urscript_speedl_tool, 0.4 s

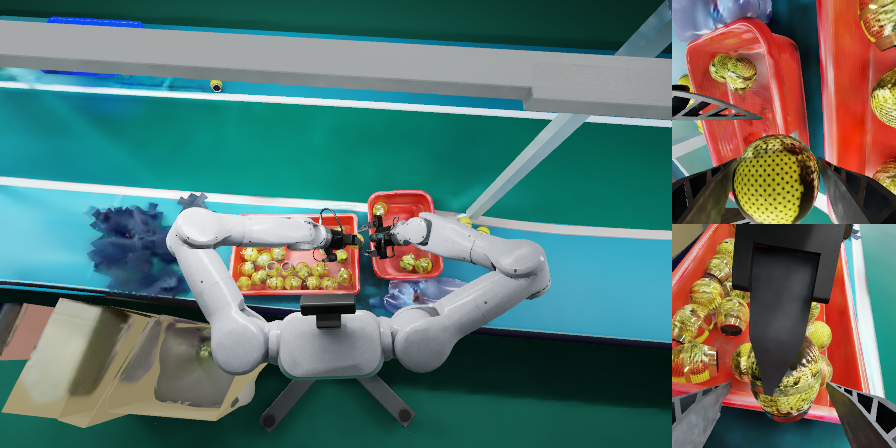R 80 1148 348, -71 70 9, -11 -24 97, 66. L 56 1153 350, 70 71 12, -72 69 11, 54. Camera 1310, -1 94 34, 100 1 0

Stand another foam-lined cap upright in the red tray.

speedl(in_tool([-0.189, -0.077, -0.109, 0.70, -0.90, -0.50]), a=5) # right
rq_move(49) # right
speedl(in_tool([0.035, 0.218, -0.124, -0.84, 0.65, 0.21]), a=5) # left
rq_move(177) # left
